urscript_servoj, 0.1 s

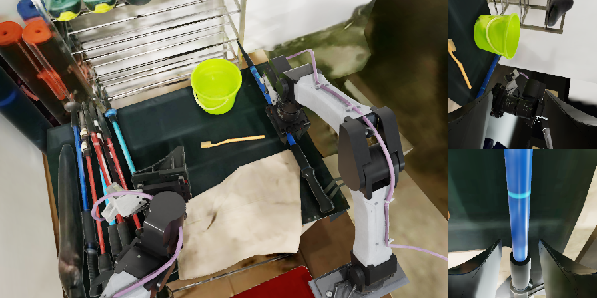R joints 0 127 100 -60 6 1, 401 -327 20, 5 -9 -99, -2 -100 9, 41. L joints -48 91 56 16 -33 -101, 369 -6 213, 93 -22 -28, 27 -7 96, 58. Camera 68 17 886, 39 -16 -91, -39 -92 0
servoj([-0.0032, 2.2208, 1.7441, -1.0429, 0.0980, 0.0182]) # right
rq_move(135) # right
servoj([-0.8455, 1.5840, 0.9693, 0.2739, -0.5842, -1.7569]) # left
rq_move(84) # left

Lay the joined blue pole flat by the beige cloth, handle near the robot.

servoj([-0.0078, 2.1654, 1.8841, -1.1924, 0.1379, 0.0368]) # right
rq_move(130) # right
rq_move(83) # left
